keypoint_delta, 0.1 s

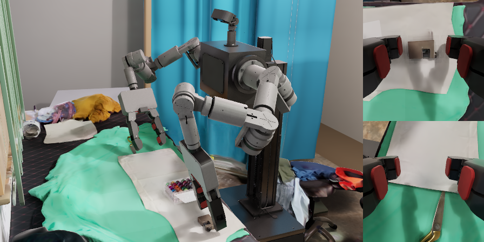R -152 783 1809, 29 81 -51, -86 -2 -52, 106. L 107 798 1223, 23 96 17, 34 9 -94, 106. Camera 849, 0 34 94, 100 0 0

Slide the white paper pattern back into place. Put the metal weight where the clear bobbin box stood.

R506528496518466464512472474 L502500499500498504502500496
